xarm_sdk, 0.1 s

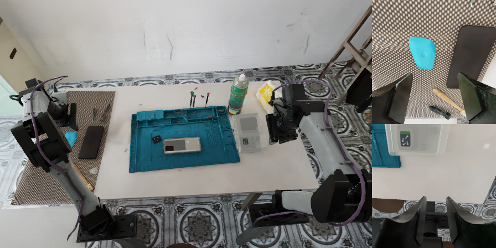R 227 -323 161, 32 1 -95, 4 -100 0, 33. L 397 508 85, 28 -3 -96, -1 -100 2, 73. Camera -172 34 906, 56 -3 -83, -8 -100 -1
right.set_servo_cartesian([227.1, -322.9, 160.6, 179.9, -18.8, 2.1])
right.set_gripper_position(319)
left.set_servo_cartesian([397.1, 508.4, 85.5, 178.5, -16.2, 0.1])
left.set_gripper_position(710)

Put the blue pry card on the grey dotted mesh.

right.set_servo_cartesian([227.0, -322.8, 160.8, 179.8, -18.8, 2.1])
right.set_gripper_position(326)
left.set_servo_cartesian([398.3, 505.1, 113.4, 179.2, -20.3, -0.2])
left.set_gripper_position(718)
